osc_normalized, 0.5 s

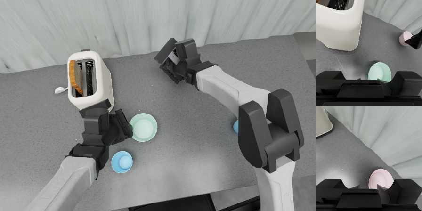R 589 -198 73, 65 13 -75, 50 -82 29, 50. L 401 72 84, 52 -29 -80, -3 -95 32, 51. Camera 249 -12 732, 31 -9 -95, -28 -96 0

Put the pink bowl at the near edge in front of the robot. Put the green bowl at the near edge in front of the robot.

[0.013, -0.013, -0.130, 0.006, 0.007, 0.003, -0.41, 0.009, -0.049, -0.131, 0.001, 0.004, -0.001, -0.39]
